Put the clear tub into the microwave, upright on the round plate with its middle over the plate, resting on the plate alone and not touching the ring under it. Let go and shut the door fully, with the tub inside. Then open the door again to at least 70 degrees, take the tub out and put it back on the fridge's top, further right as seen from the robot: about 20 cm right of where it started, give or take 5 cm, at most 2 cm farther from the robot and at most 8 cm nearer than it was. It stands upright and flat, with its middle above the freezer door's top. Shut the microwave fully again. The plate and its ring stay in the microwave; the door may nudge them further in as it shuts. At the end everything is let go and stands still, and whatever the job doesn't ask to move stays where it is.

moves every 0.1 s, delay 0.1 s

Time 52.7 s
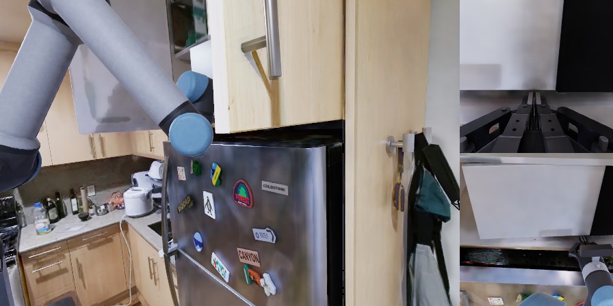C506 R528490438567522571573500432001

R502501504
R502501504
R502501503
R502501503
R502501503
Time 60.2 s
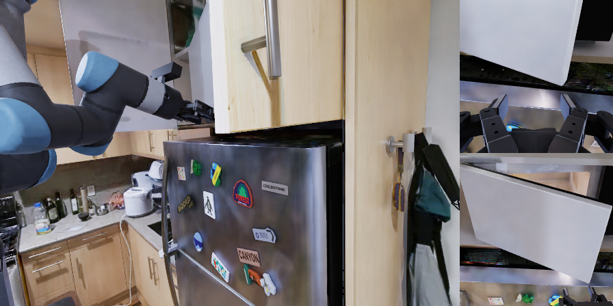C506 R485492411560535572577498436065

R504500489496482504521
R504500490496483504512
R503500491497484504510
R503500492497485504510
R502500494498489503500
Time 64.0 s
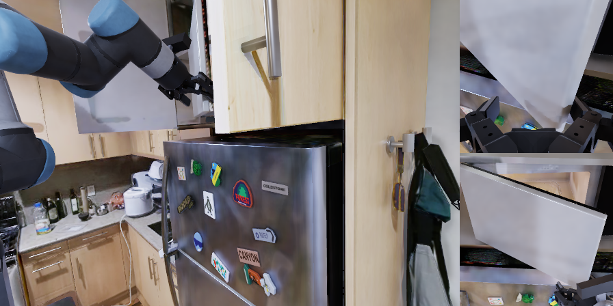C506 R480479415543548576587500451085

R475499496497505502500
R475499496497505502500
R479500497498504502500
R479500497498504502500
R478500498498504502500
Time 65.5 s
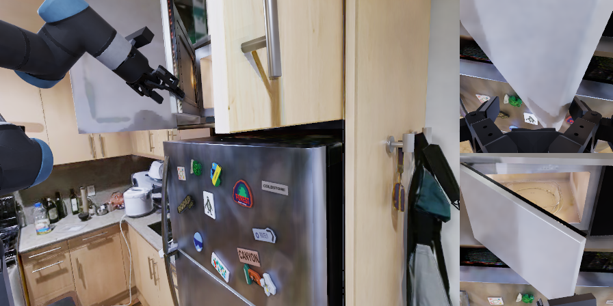C506 R460477413550556566580500440085

R476500503500505501500
R475500503500505501500
R475500503500505501500
R480501502500504501500
R480501503499505501500
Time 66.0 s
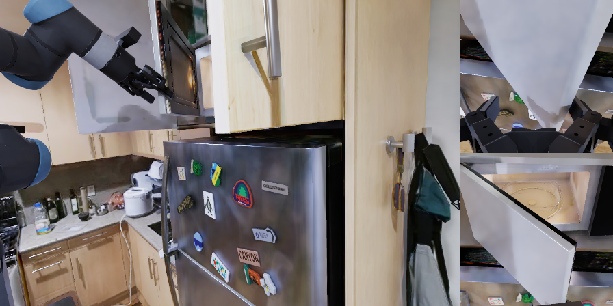C506 R453476414553557563577500436085

R480501503499505501500
R479500504499505501500
R477500505500505501500
R476499505500505501500
R476499505500505501500
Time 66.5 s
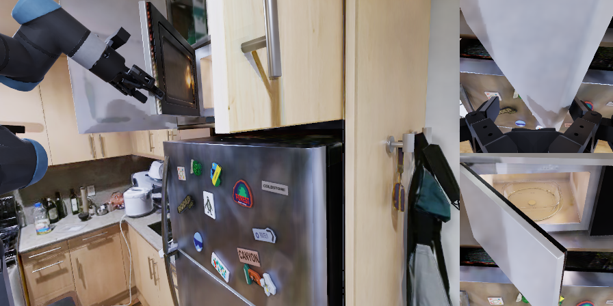C506 R447475415556558560573500432085

R476499505500506501500
R481500504500504500500
R481500505499504500500
R481500506499504500500
R479500507499504500500
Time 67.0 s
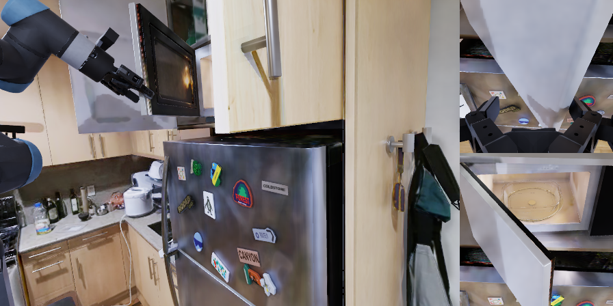C506 R441475417558558557570500428085

R478500507500505501500
R477500508500505501500
R477500508500505501500
R477499508500505501500
R481500506500504500500
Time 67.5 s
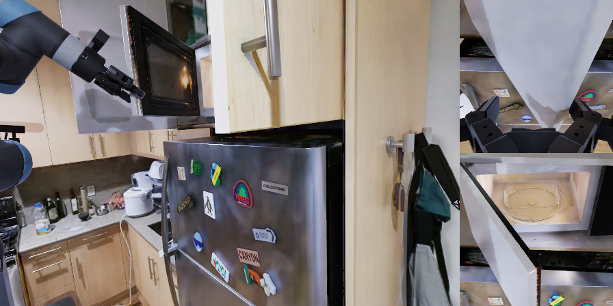C506 R434474419561559554566500425085

R481499507
R482499507
R480500509500502500500
R479500509
R479500510500503500500
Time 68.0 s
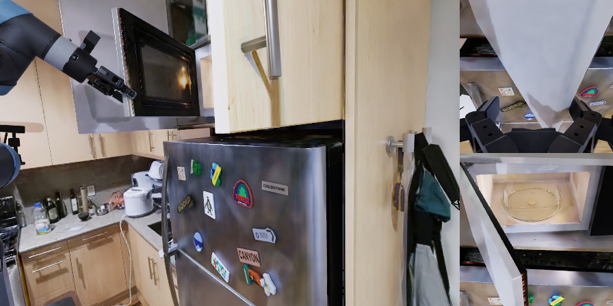C506 R428474421562559552564500423085

R479499510
R479499511
R482499509500502500500
R482499510
R482498510500502500500
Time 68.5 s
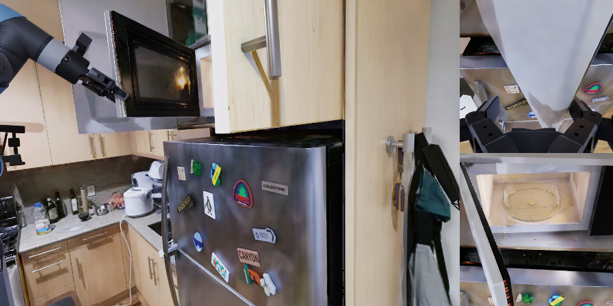C506 R422473424563559550562500422085

R481498511500503500500
R481498512
R480498513
R480498513500503500500
R480498513
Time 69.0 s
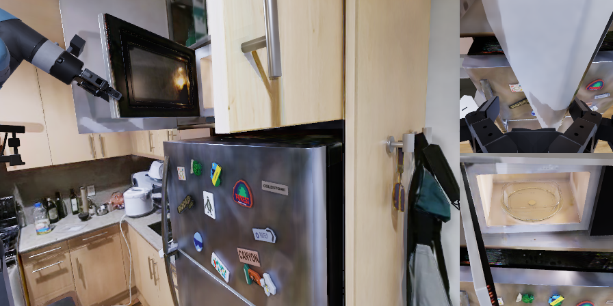C506 R416473427565559549560500420085

R483499511
R484499511
R486499510500502500500
R487496504
R487494497499502501500
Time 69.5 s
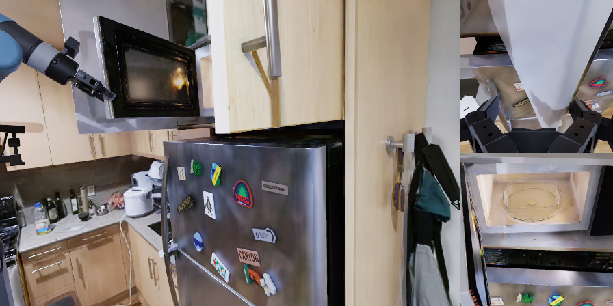C506 R411472430566559547559500419085

R487491491499502502500
R488491489498502503500
R488490486498502503493
R488490485498502503493
R488489484498502503493
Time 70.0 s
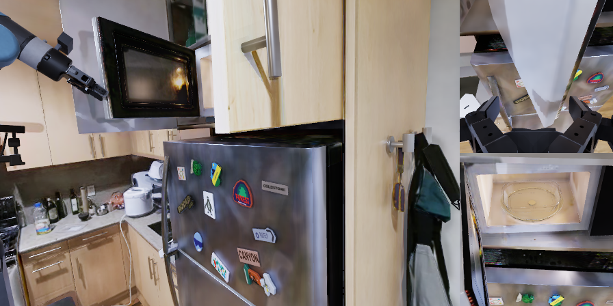C506 R407469427565561545557500418085

R489490485498502503490
R486487481498503503500
R484485478497503504500
R483482475497504505487
R483481474497504505489
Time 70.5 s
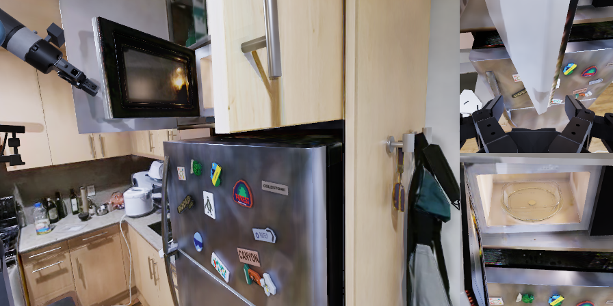C506 R403466422564564542555500416075

R486482476497503505475
R489483478498503504475
R492485482498502503470
R494487485498502503472
R496491489499501502484
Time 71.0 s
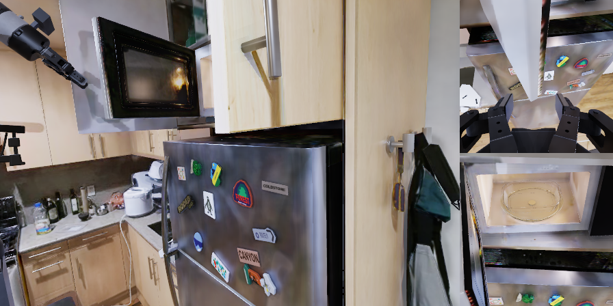C506 R399460415562568538552500415050

R498494493499501502487
R499497496
R500498498
hold
hold
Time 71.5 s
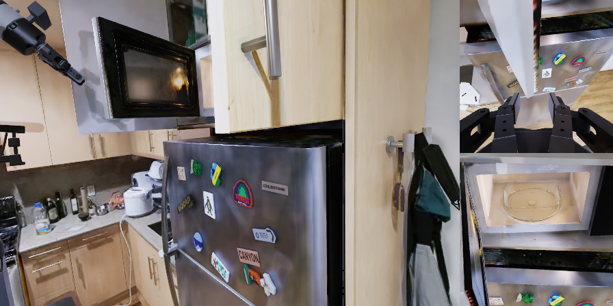C506 R399459413562570537551500414036

hold
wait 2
R502501500
R507503498500501501500
R516505495499503503500
R525508491499505506500
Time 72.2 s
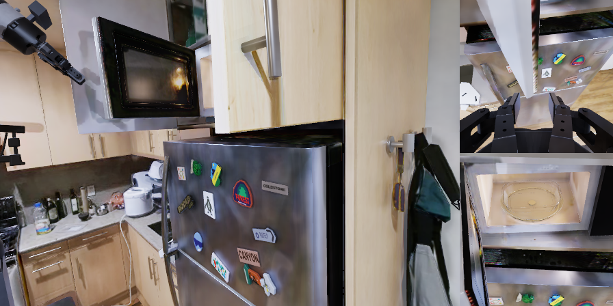C506 R400459413561570536551500414036

R534510487499507508500
R540510483500508509500
R544508480501509509500
R546506478503509508500
R545503478504509507500
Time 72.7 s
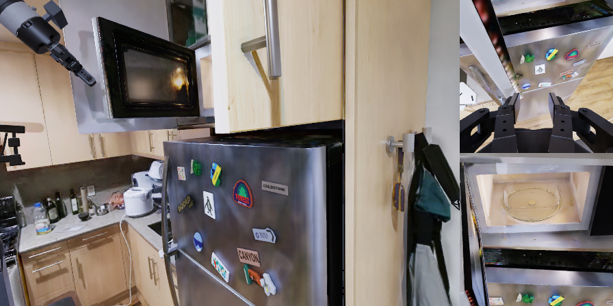C506 R411462409558575531544504410036

R542501478505508506500
R536499481505507504500
R527498485504505503500
R518498490503503501500
R510499494
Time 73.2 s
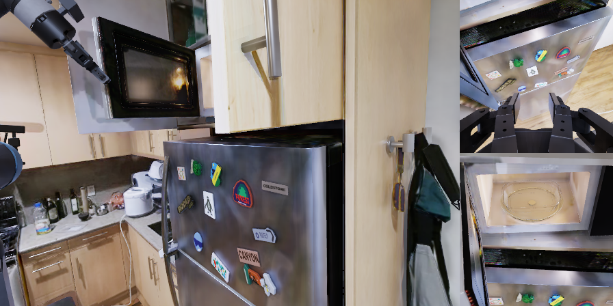C506 R422462403556577531537510408036

R505500497
R502500499
hold
hold
hold
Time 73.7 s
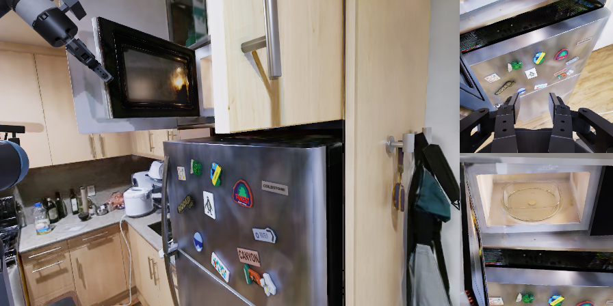C506 R423461402557576531536511407036

R503499501
R510494503501501500500
R522485507502502499500
R537475513504503497500
R554465519506504496500
R571458527507506495500
R586455534509506494500
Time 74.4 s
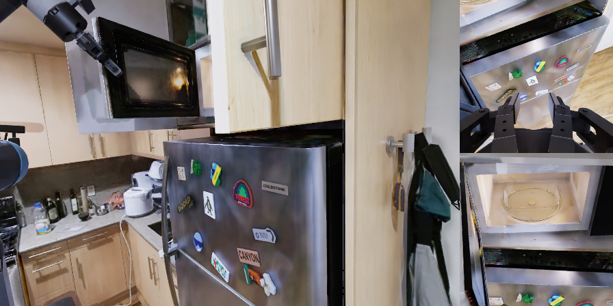C506 R433455406559574532534514407036

R600455543510507493500
R612459551512508493500
R590471542510506494500
R596478548511506494500
R601486555512506494500
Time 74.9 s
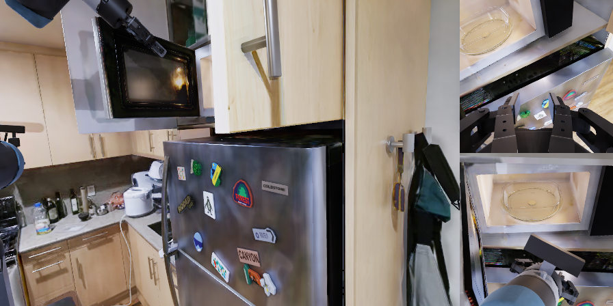C506 R461443419566566535528521407036

R611494565514506493500
R589498553511505495500
R592507559512505494500
R592517563513505494500
R595527569514505494500
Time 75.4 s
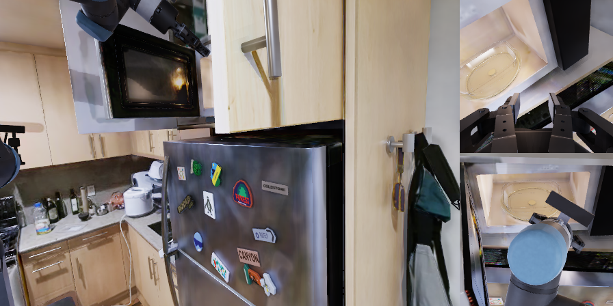C506 R490442436572558539525532408036

R593536573515505494500
R586543572515505495500
R575547567514504496500
R562547559513504496500
R548542549510503497500
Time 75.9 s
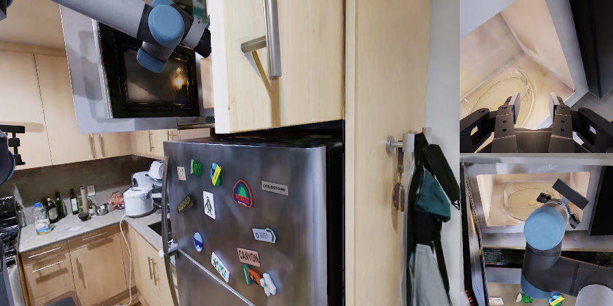C506 R516453457576547544522544413036

R533533536508502498500
R521522524505501499500
R512514514503501499500
R506508508
R503504504
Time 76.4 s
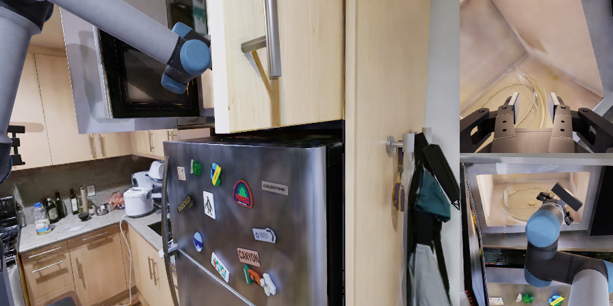C506 R523460465578543545522549416036

R502503503
R501502502
R501501502
hold
hold
